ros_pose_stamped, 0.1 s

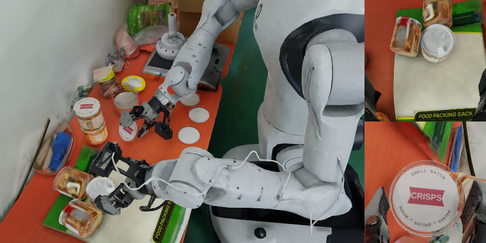R 497 60 77, 67 55 -50, 49 18 85, 89. L 454 352 233, 79 -20 -58, -24 -97 0, 120. Camera 250 700 892, 7 -65 -76, -99 -10 0
right_pose: {position: {x: 0.4967, y: 0.0595, z: 0.0772}, orientation: {x: 0.433, y: 0.750, z: 0.470, w: 0.174}}
right_gripper: {position: 0.0892}
left_pose: {position: {x: 0.4541, y: 0.3522, z: 0.2335}, orientation: {x: 0.882, y: -0.109, z: 0.455, w: 0.056}}
left_gripper: {position: 0.1202}

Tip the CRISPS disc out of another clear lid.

right_pose: {position: {x: 0.4985, y: 0.0603, z: 0.0791}, orientation: {x: 0.237, y: 0.832, z: 0.414, w: 0.284}}
right_gripper: {position: 0.0820}
